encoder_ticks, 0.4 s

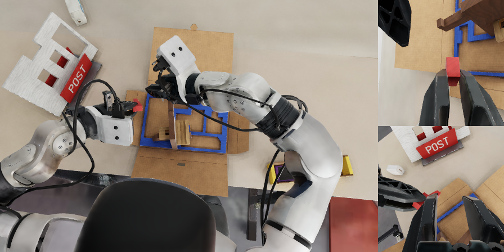R joints -93 -40 62 8 108 47 -2, 306 95 176, 16 78 -60, 85 -42 -32, 26. L joints 0 84 10 -51 -20 31 -34, 261 136 142, 63 -49 -61, -73 -10 -68, 11. Camera 83 -21 684, 29 6 -96, 19 -98 0
992,1593,2754,2143,3272,2582,2028,26,2050,3002,2163,1467,1817,2399,1667,11

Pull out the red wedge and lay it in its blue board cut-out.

980,1803,2598,2328,3322,2693,1771,26,2074,3029,2113,1426,1929,2420,1747,0
